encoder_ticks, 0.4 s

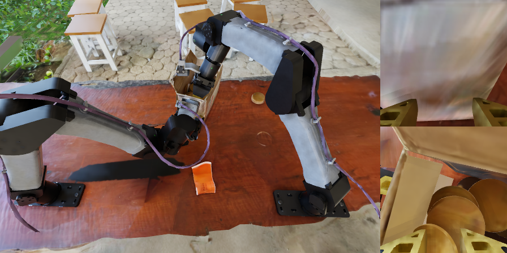R joints 36 141 138 -86 -30 -49, 335 -52 114, -28 42 -86, 95 -1 -32, 23. L joints -71 124 65 31 -46 -20, 280 -44 65, 88 -34 -33, -36 -93 -2, 43. Camera -91 -58 552, 55 4 -84, 4 -100 -2
2459,3650,3623,1065,1703,1493,23,1241,3458,2790,2396,1521,1817,43

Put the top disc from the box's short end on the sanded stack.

2463,3650,3634,1047,1710,1498,22,1241,3458,2790,2396,1521,1817,43
